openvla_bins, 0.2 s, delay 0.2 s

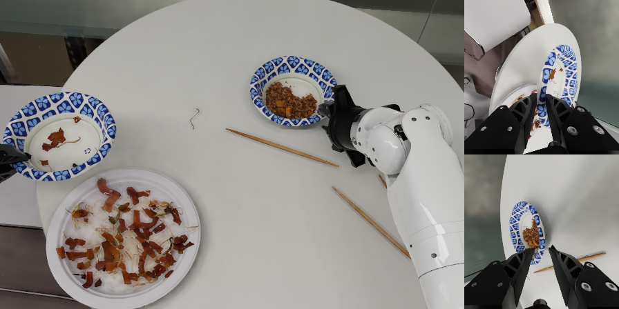R 174 -65 950, -31 -17 93, 30 91 27, 23. L -335 13 798, 49 -3 87, 50 -81 -30, 8. Camera 827, 0 -54 -84

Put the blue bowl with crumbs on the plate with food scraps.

126 127 133 128 128 128 84 128 128 128 128 128 128 24
